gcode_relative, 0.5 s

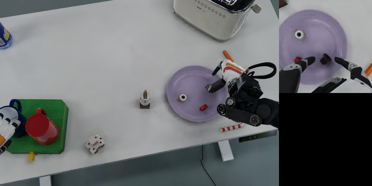R 497 -287 75, 22 35 -91, 81 -58 -3, 40, tips -7 100 205, -9 163 210, -16 119 145, -37 124 145, -55 128 144. L 392 307 183, 25 -1 -97, 73 -65 20, 33, tips -16 117 185, -11 178 186, 1 134 131, 21 141 129, 39 150 128. Camera 148 9 948, 37 -7 -93, -18 -98 0

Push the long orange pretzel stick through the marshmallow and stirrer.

T1 G91 G1 X3.3 Y-54.7 Z-11.1 A0.9 B0.5 C-14.5 S36.0
T2 G91 G1 X0.0 Y0.0 Z0.0 A0.0 B0.0 C0.0 S37.5
